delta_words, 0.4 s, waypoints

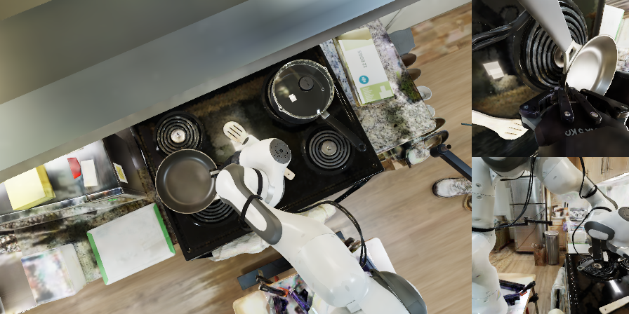R -68 1157 112, -52 85 -9, -81 -53 -25, 5. Camera 1271, 0 99 14, 100 0 0

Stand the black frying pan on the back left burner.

R right 3 up 14 near 7 tipnear 2 close 5
